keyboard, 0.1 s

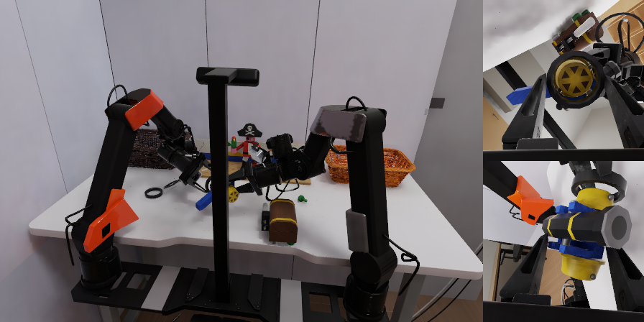R -32 417 763, -94 33 8, 33 82 46, 58. L -88 434 814, 79 37 -49, 61 -56 56, 58. Camera 520, 0 41 91, 100 -1 0

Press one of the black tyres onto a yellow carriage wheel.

R> x41 L> d2 r1 s2 x41
